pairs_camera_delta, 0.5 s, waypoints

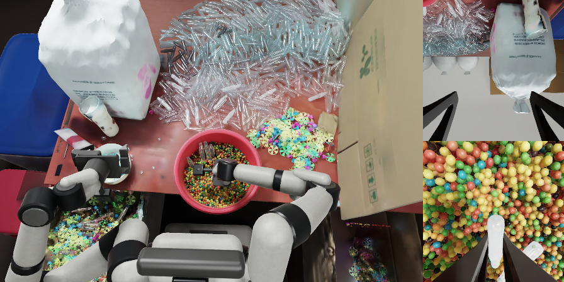R 34 152 1160, -8 39 92, 7 -91 40, 17. L -278 20 792, 0 -51 86, -100 0 -1, 89. Camera 1182, -1 -38 -92

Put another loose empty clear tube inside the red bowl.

R: position x=-3 y=+1 z=+1 rotation rx=+0.4 ry=-0.6 rz=-0.4 grip=+13 | L: position x=+0 y=+0 z=+0 rotation rx=+0.1 ry=+0.0 rz=+0.0
